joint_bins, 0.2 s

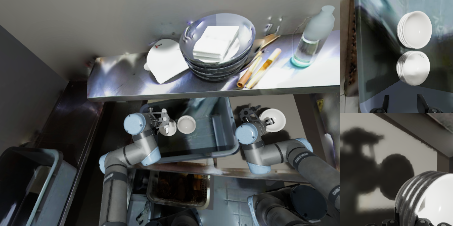R joints 87 -107 149 -158 -119 -12, 363 -319 154, 36 -50 -78, -7 -85 52, 18. L joints -85 -75 -122 -43 84 102, 495 185 283, 49 -7 -87, -86 14 -50, 41. Camera 6 -3 1062, 54 12 -83, -19 -95 -26

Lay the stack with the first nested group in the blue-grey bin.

151 123 112 142 124 187 0 128 128 128 128 128 128 119
